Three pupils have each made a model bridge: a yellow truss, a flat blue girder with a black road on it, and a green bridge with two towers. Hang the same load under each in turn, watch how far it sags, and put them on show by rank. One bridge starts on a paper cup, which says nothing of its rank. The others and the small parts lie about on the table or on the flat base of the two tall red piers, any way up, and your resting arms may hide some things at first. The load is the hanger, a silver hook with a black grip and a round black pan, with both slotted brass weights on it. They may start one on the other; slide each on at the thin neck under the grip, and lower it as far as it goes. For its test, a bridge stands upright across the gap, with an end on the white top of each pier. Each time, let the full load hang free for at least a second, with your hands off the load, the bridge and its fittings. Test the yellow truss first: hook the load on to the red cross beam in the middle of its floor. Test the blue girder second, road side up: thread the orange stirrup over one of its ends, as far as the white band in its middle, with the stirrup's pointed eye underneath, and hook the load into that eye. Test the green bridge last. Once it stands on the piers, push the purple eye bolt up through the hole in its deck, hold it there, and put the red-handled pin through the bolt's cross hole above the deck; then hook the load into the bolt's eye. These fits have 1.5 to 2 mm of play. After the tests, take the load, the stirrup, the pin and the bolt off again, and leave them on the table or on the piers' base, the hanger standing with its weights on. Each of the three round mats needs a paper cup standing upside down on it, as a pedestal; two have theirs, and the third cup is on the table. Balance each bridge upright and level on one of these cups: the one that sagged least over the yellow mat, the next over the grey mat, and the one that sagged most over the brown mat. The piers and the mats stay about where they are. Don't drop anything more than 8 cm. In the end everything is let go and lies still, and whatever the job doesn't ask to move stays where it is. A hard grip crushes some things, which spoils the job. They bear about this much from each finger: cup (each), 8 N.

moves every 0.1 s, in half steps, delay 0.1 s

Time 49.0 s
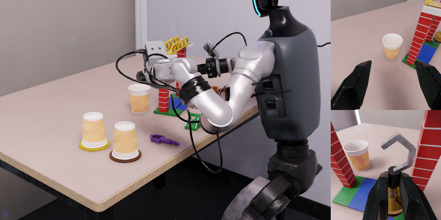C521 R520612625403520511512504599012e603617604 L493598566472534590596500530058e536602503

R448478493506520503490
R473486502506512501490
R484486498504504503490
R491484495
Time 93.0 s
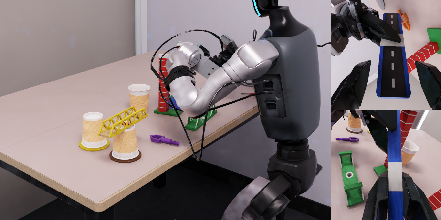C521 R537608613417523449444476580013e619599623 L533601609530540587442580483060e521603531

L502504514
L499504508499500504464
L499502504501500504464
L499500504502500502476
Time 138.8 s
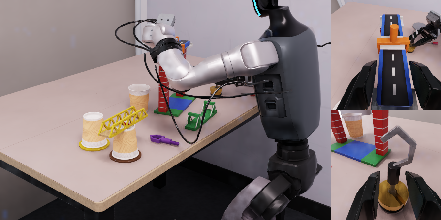C521 R548628645402517489489500599033e619609613 L511590610533542585593499464040e514587536

L502506500500500502489
L502506500500500502489
L500506500498500500489
L500506500
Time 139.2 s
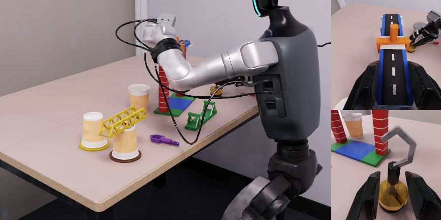C521 R548628645402517489489500599033e619609613 L511590610532542585593501464036e514587536

L500506500
L500504500
L500504500
L500504500
L500504500
L500504500
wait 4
L500486500
L500470500
L507456491502502502490
L514446484507504505490
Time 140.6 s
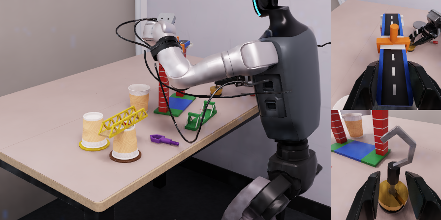C521 R548628645402517489489500599033e619609613 L511590610532544584594499465036e514586537

R514492502 L534446460513508510490
R530484504 L552444443520512515490
R540476506 L560470430523516523490
R540472504 L562494430524520528490
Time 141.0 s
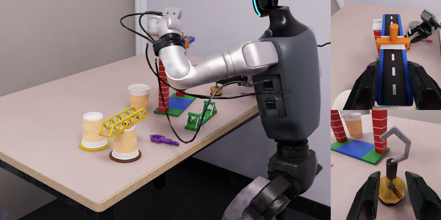C521 R551626646402518490490500600033e621608612 L516585602532544584593504463036e515586531

R539472497504496503500 L555526439528522534490
R538472489506494501500 L550542446531524541490
R532470462516482502500 L536564463532524547490
R525468437524472501500 L522574475531522551490
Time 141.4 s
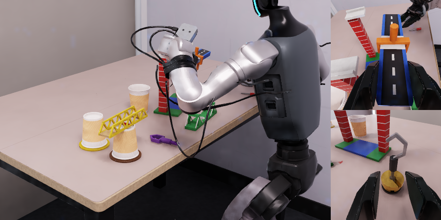C521 R559623644403519488487499599033e627605611 L525596591535541584587519454036e522595517

R496462413534458505500 L505580491528520546490
R474460399540450506500 L494584499522518541490
R451460390542444506500 L487568504514514530490
R439462387540444506500 L487556504509512521490
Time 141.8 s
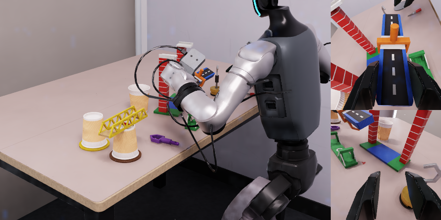C521 R557616630407520468464480591033e630603610 L525611589534537586576544451036e531605511

R437460386538446505496 L494526501507508511490
R441464387534450505500 L500508500505504507490
R446472392529456506500 L504492499503504505490
R450480398525460508500 L504490501
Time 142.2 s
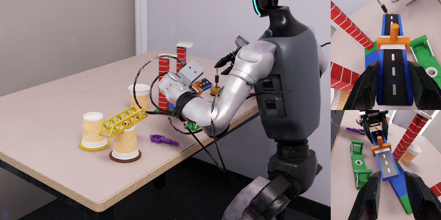C521 R548608613419525447441460571030e625602616 L523617589534538586571549450036e533607512

R458494423517470506500 L504490501
R465504447513476506500 L504488501504502503490
R479512475506488501500 L504488501506502503490
R489512490 L502490500
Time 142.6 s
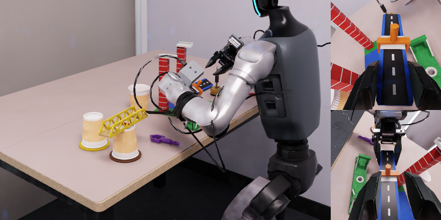C521 R539604598430528434431448550030e616603621 L524617589535538586570550449036e532607512

R498508498 L500494500
R498504500
hold
hold
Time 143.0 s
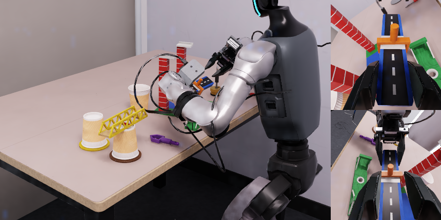C521 R539605597431528433430448549030e614604621 L524616589535537586570551450036e532607512

hold
hold
hold
hold
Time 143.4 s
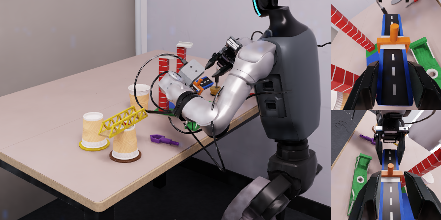C521 R538605597432529433430448549030e614604621 L524616589535537586570551450036e533607512

R489510494
R481518491
R483516492
R485516492
R485514492
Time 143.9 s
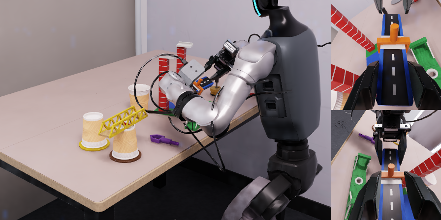C521 R536607596432529433430448549030e612605621 L524616589535537586570551450036e533607512

R485514492498502500500
R487512494
R487510494
R489508494
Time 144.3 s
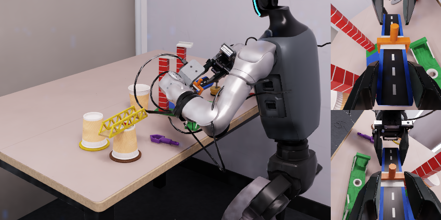C521 R534610595431529433430449550030e610607620 L524616589535537586570551450036e533607512

R491510495
R489510494
R491506495
R495502495502500502470
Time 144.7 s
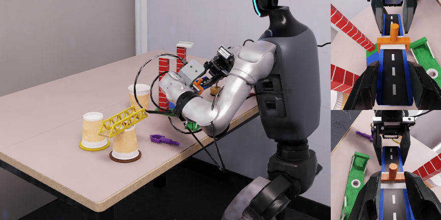C521 R532612594431529433430449550030e608607619 L524616589535537586570551450036e533607512

R498500498502500502470
R498498498500500502483
R498496498500500502492
R500498498500500502492
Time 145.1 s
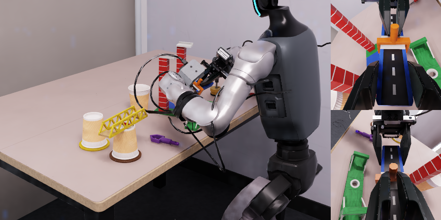C521 R531612593431529434430449550009e608608619 L524616589535537586570551450036e533607512

R500498498500500500492
hold
hold
hold
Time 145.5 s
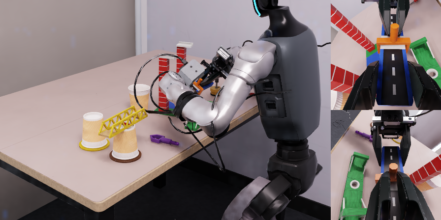C521 R531612593431529434430449550009e608608619 L524616589535537586570551450036e533607512

hold
R505500509
R510500516500504500492
R513500520
R513498522496506499492
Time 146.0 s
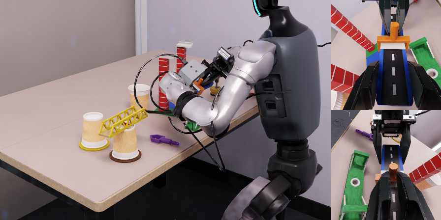C521 R532612594430529434431448550009e609607620 L524616589535537586570551450036e533607512

R517498525
R520498529
R522498533
R522498533
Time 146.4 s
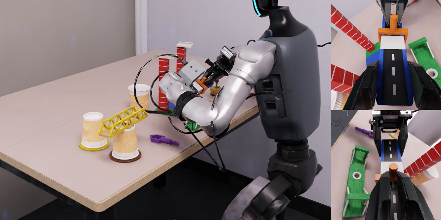C521 R535612598429529436432449552009e612606620 L524616589535537586570551450036e533607512

R522498533
R522498533
R524498534
R524498534
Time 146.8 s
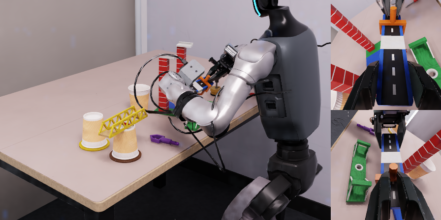C521 R538612603429529435431449552009e614605620 L524616589535537586570551450036e533607512

R524498534
R524498534
R517498525
R515498522
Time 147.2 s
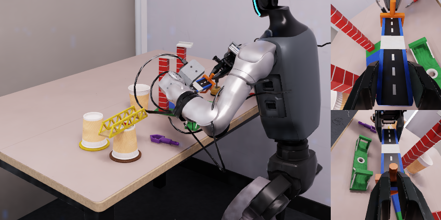C521 R542612608430529435431449552009e616604620 L524616589535537586570551450036e533607512

R513498520
R515500522
R512500518
R512498518
